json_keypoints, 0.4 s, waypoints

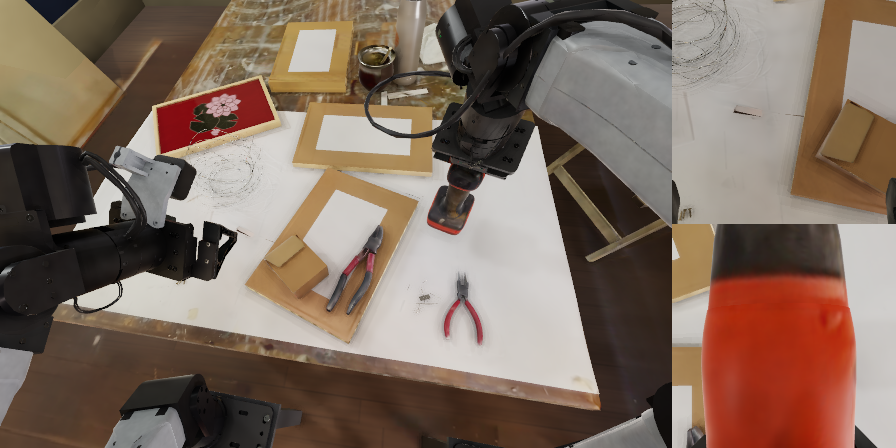R 393 -122 207, 40 -15 -90, -33 -94 1, 46. L 227 249 207, 66 -9 -75, -13 -99 1, 98. Camera 48 0 568, 50 14 -85, 16 -98 -7
{"right": {"points": [345.3, -104.1, 315.1, 404.2, -91.0, 206.2, 382.5, -153.5, 207.0]}, "left": {"points": [148.2, 260.0, 296.8, 219.5, 190.7, 207.4, 234.7, 307.7, 206.6]}}

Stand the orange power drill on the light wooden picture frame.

{"right": {"points": [326.4, -28.3, 323.3, 375.1, -11.6, 214.4, 378.2, -32.1, 214.6]}, "left": {"points": [148.4, 259.8, 297.0, 219.6, 190.6, 207.4, 234.6, 307.8, 206.7]}}
